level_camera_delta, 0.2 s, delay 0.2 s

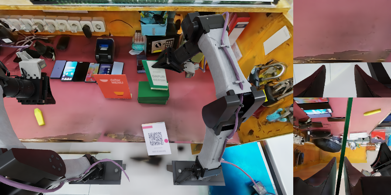R 42 424 368, -60 80 3, -8 -2 -100, 9. L -384 463 220, 0 91 42, 100 0 -1, 34. Camera 694, 1 89 45, 100 -1 0

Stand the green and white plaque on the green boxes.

R489490494499499506491 L500500500500500500501
